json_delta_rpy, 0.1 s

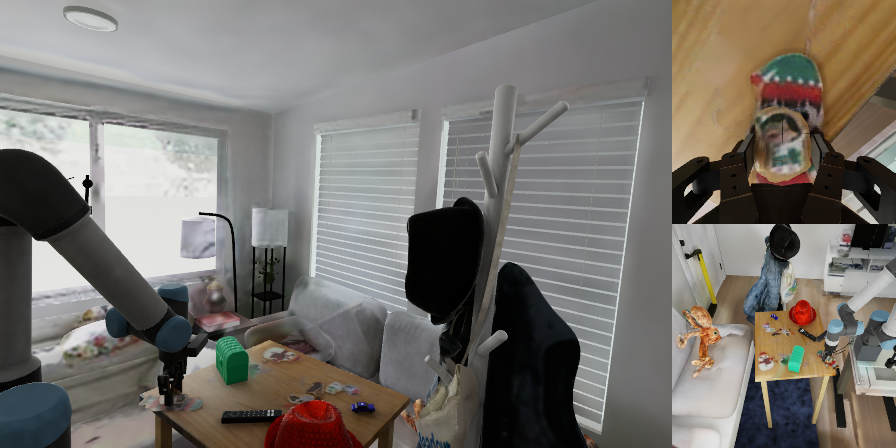R 316 200 27, 1 0 -100, -69 -72 0, 48. Camera -48 -754 608, 71 70 -10, 71 -70 5

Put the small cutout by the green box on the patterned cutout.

{"arm": {"grip": 0.56}}
